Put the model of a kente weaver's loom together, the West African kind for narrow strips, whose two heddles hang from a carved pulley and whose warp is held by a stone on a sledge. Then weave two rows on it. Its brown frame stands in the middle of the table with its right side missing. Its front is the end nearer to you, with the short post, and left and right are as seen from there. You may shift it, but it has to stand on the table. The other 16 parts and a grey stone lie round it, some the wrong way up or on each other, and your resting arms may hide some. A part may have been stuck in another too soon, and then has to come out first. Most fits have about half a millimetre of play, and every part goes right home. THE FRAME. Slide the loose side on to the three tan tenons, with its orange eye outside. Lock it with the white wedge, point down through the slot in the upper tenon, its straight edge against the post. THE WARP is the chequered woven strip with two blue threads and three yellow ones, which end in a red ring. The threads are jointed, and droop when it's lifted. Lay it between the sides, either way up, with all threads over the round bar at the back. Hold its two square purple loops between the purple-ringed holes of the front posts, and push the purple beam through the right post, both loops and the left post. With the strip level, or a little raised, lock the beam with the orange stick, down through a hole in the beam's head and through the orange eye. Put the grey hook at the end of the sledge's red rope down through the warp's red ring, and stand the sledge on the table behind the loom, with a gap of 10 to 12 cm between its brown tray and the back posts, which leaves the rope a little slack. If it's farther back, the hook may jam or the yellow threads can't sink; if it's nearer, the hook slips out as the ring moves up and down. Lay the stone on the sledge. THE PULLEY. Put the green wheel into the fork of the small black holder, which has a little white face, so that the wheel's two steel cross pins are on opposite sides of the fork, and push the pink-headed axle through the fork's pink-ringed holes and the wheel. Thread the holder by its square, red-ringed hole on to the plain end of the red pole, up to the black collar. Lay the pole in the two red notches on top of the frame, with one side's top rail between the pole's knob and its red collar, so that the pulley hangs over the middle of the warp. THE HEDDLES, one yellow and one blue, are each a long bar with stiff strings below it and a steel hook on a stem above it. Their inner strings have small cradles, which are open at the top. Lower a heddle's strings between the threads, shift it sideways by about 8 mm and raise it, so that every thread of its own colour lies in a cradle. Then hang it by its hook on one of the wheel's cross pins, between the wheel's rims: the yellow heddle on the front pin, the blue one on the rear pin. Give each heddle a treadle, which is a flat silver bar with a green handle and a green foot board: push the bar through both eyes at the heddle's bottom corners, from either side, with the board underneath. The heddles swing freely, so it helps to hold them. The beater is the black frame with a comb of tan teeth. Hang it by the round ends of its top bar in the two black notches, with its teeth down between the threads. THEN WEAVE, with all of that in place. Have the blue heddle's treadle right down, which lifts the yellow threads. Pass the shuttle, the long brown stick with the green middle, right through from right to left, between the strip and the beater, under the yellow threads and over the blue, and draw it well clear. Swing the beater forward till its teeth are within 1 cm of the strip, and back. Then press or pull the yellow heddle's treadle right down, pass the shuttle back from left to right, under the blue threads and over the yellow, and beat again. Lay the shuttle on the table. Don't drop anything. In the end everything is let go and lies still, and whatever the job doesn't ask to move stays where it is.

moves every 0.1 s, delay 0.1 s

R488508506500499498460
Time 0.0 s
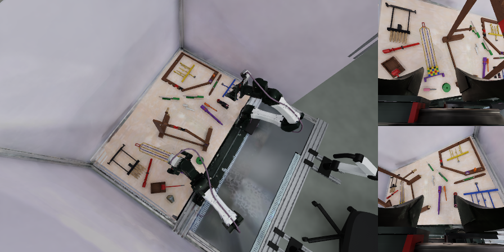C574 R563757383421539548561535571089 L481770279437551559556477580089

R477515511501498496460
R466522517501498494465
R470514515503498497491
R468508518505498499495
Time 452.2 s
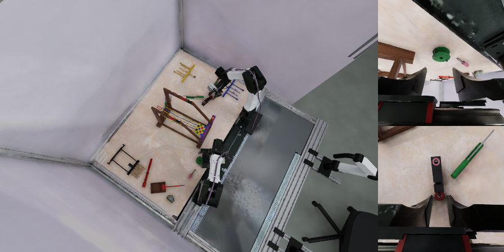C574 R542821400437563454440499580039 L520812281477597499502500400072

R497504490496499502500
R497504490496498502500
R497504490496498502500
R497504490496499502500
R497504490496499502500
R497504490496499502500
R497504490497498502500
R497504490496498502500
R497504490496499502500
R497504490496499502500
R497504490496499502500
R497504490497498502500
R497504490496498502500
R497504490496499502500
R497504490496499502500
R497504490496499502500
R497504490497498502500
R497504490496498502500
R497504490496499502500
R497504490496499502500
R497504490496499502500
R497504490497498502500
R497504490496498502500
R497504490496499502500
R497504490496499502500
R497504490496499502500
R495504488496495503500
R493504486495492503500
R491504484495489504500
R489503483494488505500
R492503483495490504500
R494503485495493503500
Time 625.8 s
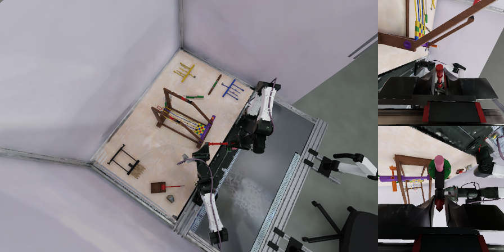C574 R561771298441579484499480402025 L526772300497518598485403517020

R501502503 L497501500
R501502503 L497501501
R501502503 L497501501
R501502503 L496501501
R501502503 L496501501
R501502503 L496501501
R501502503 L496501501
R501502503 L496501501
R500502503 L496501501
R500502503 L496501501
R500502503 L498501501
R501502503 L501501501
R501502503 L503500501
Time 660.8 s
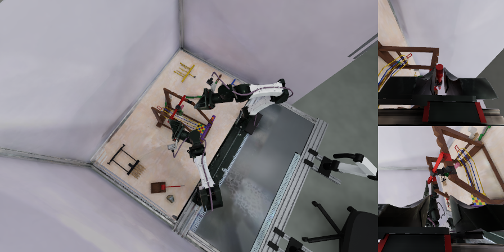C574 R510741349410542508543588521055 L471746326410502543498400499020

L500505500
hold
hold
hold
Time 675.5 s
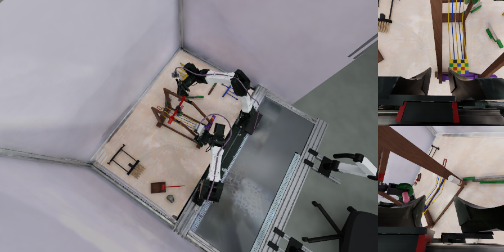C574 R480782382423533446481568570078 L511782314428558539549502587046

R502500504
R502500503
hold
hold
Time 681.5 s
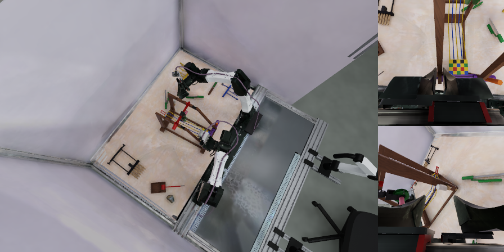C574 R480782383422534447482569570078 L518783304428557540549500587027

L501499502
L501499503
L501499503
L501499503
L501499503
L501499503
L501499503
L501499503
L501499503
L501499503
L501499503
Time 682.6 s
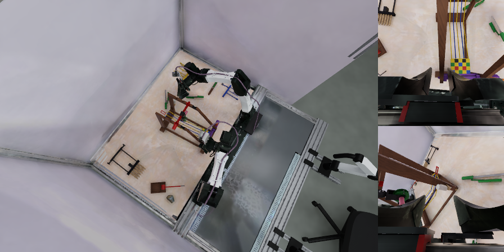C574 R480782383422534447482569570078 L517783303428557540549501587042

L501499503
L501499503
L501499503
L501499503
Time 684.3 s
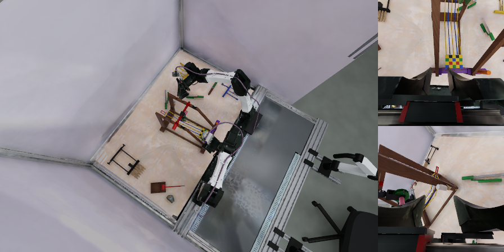C574 R480782383422534447482569570078 L524779303430557543549493587042

L488495470502492495500
L487499473501493494500
L487504475500494494500
L488508476498495495500
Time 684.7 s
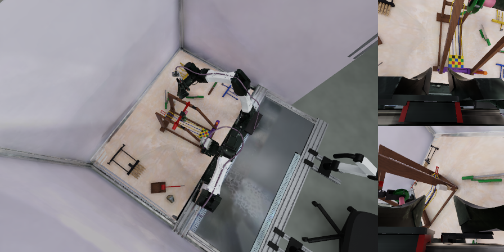C574 R480782383422534447482569570078 L522775298431558543543485589042

L489510478497495496500
L490510480497496496500
L491510480497496496500
L490510480497496496500
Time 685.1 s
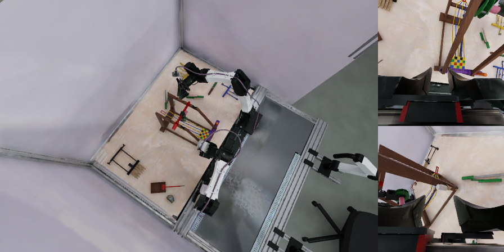C574 R480782383422534447482569570078 L519775294431559542538481590042

L492509482497497497500
L494510485496498498500
L496511487495498499500
L496511488495499499500
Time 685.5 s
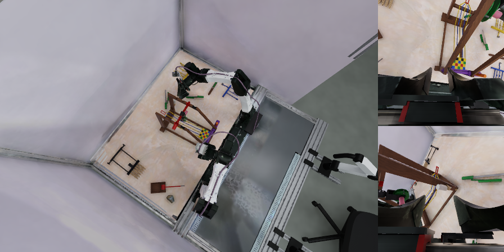C574 R480782383422534447482569570078 L518774292432560542536477591042

L496511488494499499500
L496511489494499499500
L496510489494499500500
L496510489494499500500
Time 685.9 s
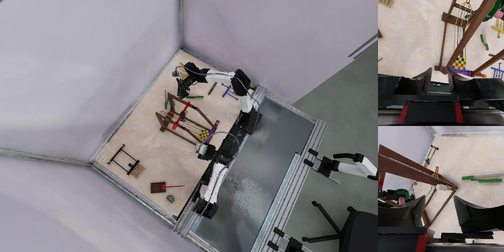C574 R480782383422534447482569570078 L518775292432560542535477591042

L497510489494500500500
L497510489495500500500
L497510489495500500500
L497510489495499500500
L497510489494499500500
L497509489494499500500
L497509489495500500500
L497509490495500500500
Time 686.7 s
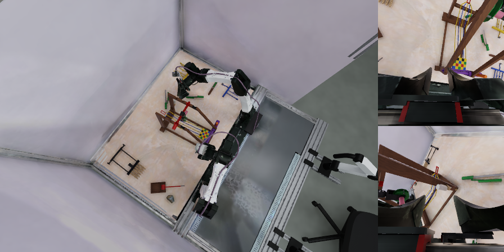C574 R480782383422534447482569570078 L518775292432560541535477591042

L497509490495500500500
L497509490495500500500
L497509489494500500500
L497509489494500500500
L497509489494500500500
L497509489495500500500
L497509490495500500500
L497508491495500500500
L497507492496500500500
L497507492496500500500
L488507480500496495486
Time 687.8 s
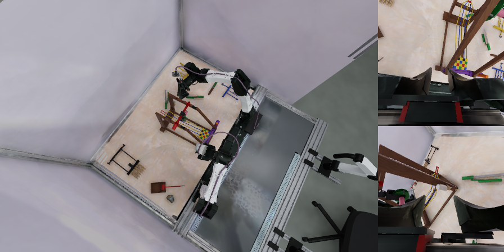C574 R480782383422534447482569570078 L518776291432561541535478591042

L479507468503491490486
L479506468504491490490
L479504467506491488500
L480508466505492487500
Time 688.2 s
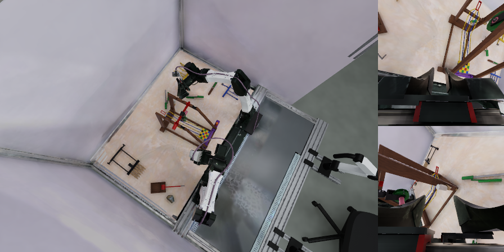C574 R480782383422534447482569570078 L512775284433563539525469592029

L483511470503493488500
L484509470505494487500
L485508472506495486500
L488511478503496488500
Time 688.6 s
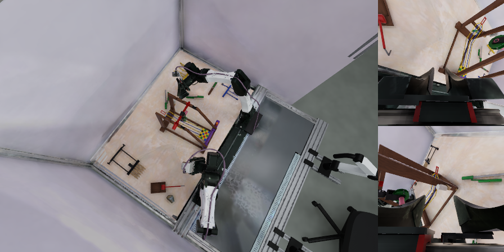C574 R480782383422534447482569570078 L504775273436567537508458590029

L488510478505498487500
L489509480507500486500
L490508485507501487500
L491505486509504488500
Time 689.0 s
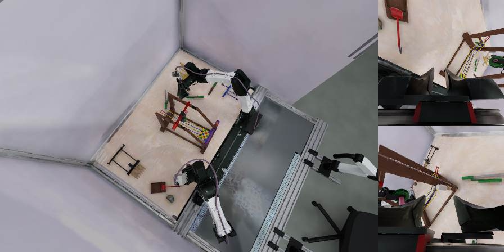C574 R480782383422534447482569570078 L495776261437572529484452586029

L493504492511510487500
L492503495511509489500
L490501495513510490500
L490499498515514490500
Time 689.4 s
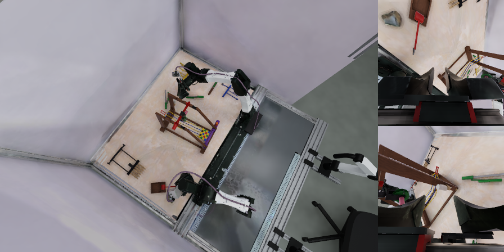C574 R480782383422534447482569570078 L490778251443578525464449578029

L490497497514511492500
L486493493515508494500
L486490495515508496500
L483490489515503497500
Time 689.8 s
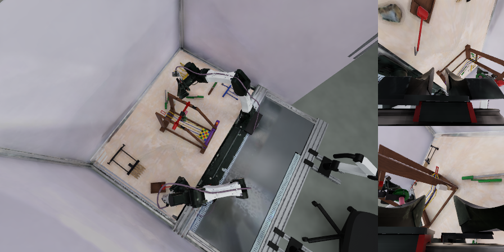C574 R480782383422534447482569570078 L486780245454583533455446571029

L481494486515500497500
L486501491514501501500
L488504494513501505500
L491509497512501510500
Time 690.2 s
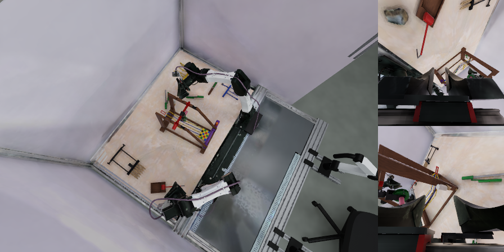C574 R480782383422534447482569570078 L481781239459583538445444562029

L493515500511501512500
L494518501511501512500
L492516501510501514500
L491513501509501515500
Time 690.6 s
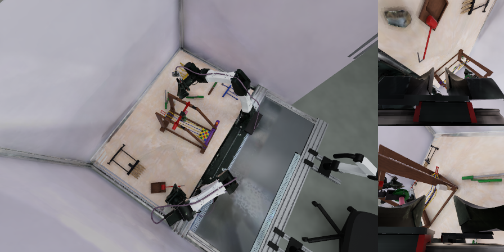C574 R480782383422534447482569570078 L480787236456579543443438554029

L491513500508501516500
L491512500508501516500
L491512500507501516500
L491512500507501515500
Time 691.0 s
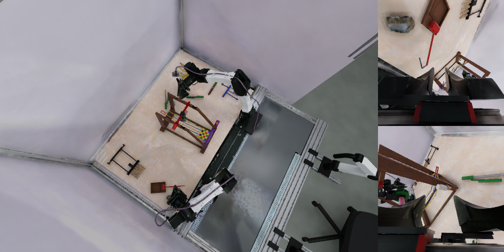C574 R480782383422534447482569570078 L480794234448572546446431548029

L491513500508500515500
L491513499508500515500
L491513499508500515500
L491512499507500516500
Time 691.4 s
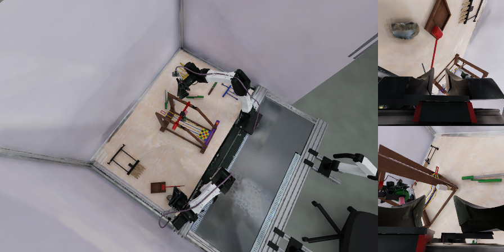C574 R480782383422534447482569570078 L479800233442567546448425542029

L492511499507500516500
L493505501505501514500
L492502501504501514500
L492501501504501514500
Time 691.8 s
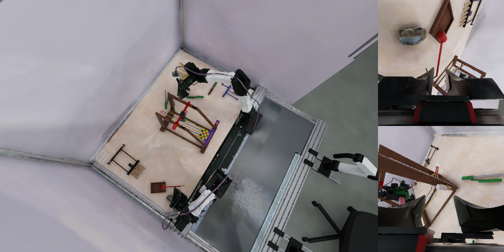C574 R480782383422534447482569570078 L478805231437561548451421537029

L494503502506500513500
L495501503505501511500
L495500504505501511500
L495499503504501512500
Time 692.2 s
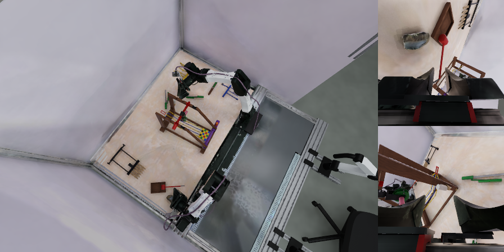C574 R480782383422534447482569570078 L478808230434558548453419535029

L496501503505500512500
L496501503505500511500
L495498504504501511500
L495495505504502510500
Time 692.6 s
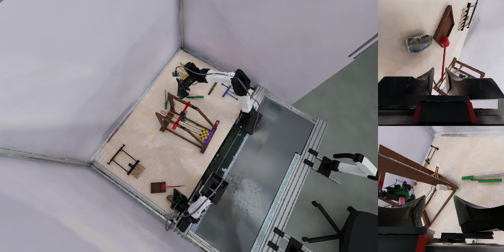C574 R480782383422534447482569570078 L478810229432556548455417533029

L496494506504502509500
L497493506504501509500
L497493506504501508500
L497493507504501508500
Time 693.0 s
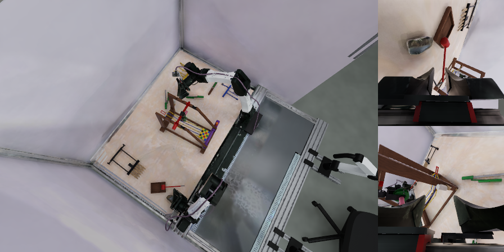C574 R480782383422534447482569570078 L477811229431555548456416533029

L498493507504501508500
L498492507504501508500
L498492507504501508500
L498492507504501508500
L498492507504501508500
L498492508504502508500
L498492508504502508500
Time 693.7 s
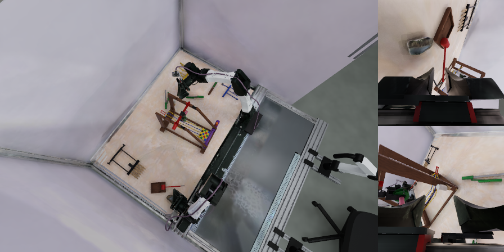C574 R480782383422534447482569570078 L477811229431554548457416533029

L498493507504501507500
L498493506503501506500
L498493505503501506500
L497493505503501506500
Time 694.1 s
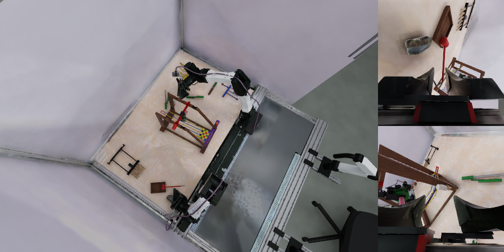C574 R480782383422534447482569570078 L477811229430553548458415532029

L497493504503501506500
L497493505503501506500
L497493505503501506500
L498493505503501506500
L498493505503501506500
L498493505503501506500
L498493505503501506500
L498493505503501506500
L498494504503501505500
L498496503502500504500
L499497502
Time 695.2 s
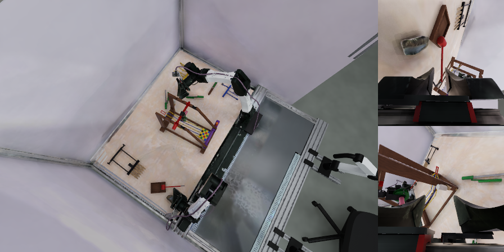C574 R480782383422534447482569570078 L477809230429549550461413531029

L499498501
hold
hold
hold
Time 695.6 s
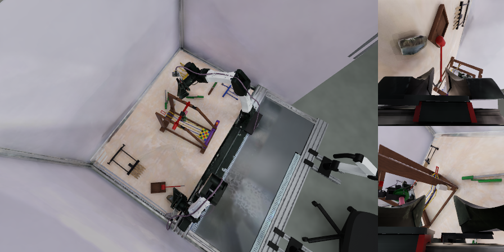C574 R480782383422534447482569570078 L477809231428548550463412531029

hold
L494502504
L488505508
L484507510
L483507508
L483506503
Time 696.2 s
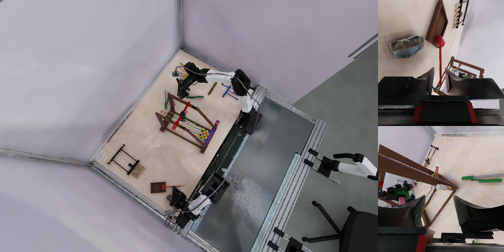C574 R480782383422534447482569570078 L475810234428547552464412531029

L486505498499497499500
L488505498498497499500
L489506497497497498500
L490508500498498497500
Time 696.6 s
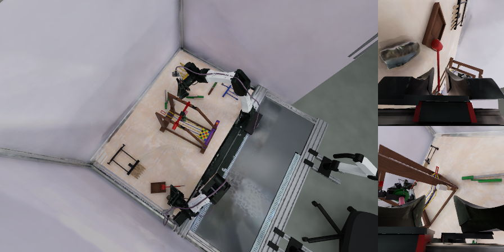C574 R480782383422534447482569570078 L471811235427545552466411530029

L490508500498497497500
L489509500497497497500
L492509498497497497500
L493507496497497497500
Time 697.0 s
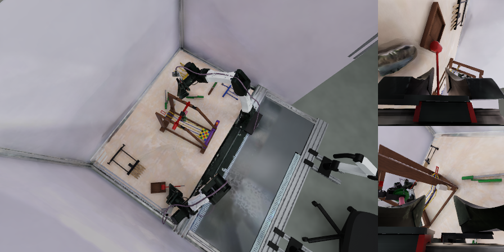C574 R480782383422534447482569570078 L469812237428545553466411530029

L495506494498496497500
L497506495498497497500
L497506496498497497500
L498507497498498497500
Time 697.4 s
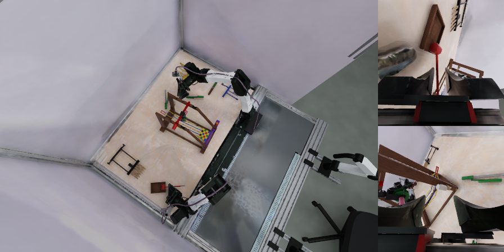C574 R480782383422534447482569570078 L468812237427545552466411530029

L498507497498498497500
L499507497498498497500
L499507497498498497500
L499506497498498497500
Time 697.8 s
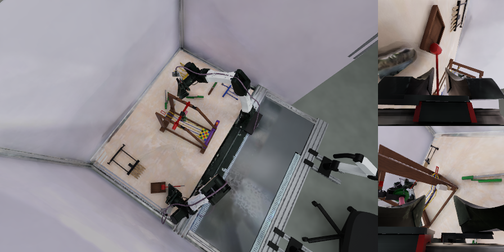C574 R480782383422534447482569570078 L468812237427545552466411530029

L499506497498498497500
L498506497498498497500
L499506497498498497500
L499506497498498497500
L499506497498498497500
L499506497498498497500
L499506497498498497500
L499506497498498497500
L499505498498498498500
L499503499
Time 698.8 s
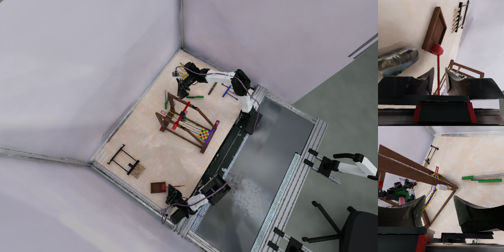C574 R480782383422534447482569570078 L468813236427547550464412531029

hold
hold
hold
L499500500499500500472
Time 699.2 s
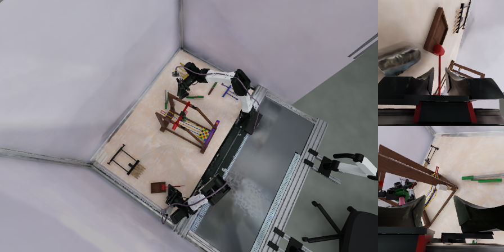C574 R480782383422534447482569570078 L468813236427548549463412531029

L499500500500501500472
L499499500500500500483
L499499499500500500495
L499499500500500500495
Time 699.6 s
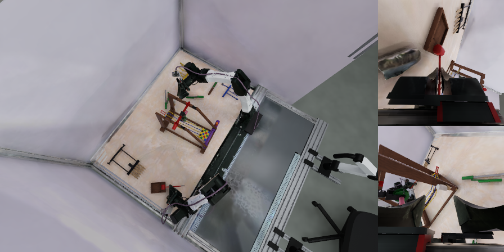C574 R480782383422534447482569570078 L468813236428548549463412531006

L500499500500500500495
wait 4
L501485502
L502471504
L502460508499501500495
L498454511
L493461520501502497495
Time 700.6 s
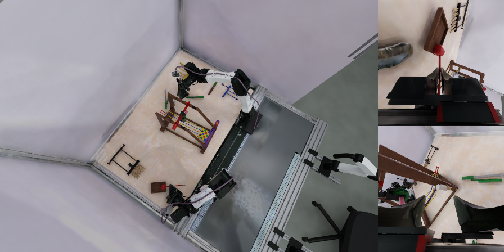C574 R480782383422534447482569570078 L469807237427549547464413534006

L491471529501501494495
L486479535502500494495
L480481535501497497495
L475481525501494500495
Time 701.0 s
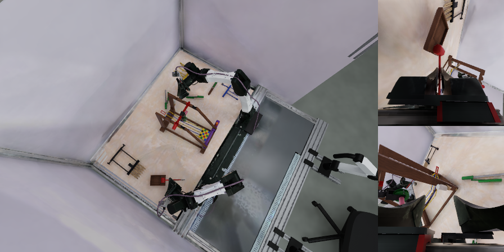C574 R480782383422534447482569570078 L469801249434554553461416537006

L469474522501492504495
L465467521502491507495
L465465518502492509495
L459454521503495510495
